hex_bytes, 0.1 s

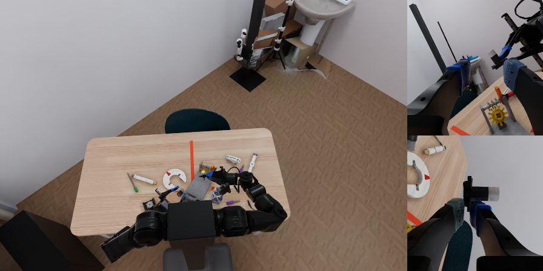R 14 1104 423, -95 19 24, -13 -96 26, 8. L -117 1075 336, 71 -37 59, 70 40 -59, 38. Camera 1334, -1 86 51, 100 1 0

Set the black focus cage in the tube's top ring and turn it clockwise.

824827822801870737FFF8008008008008008009B6
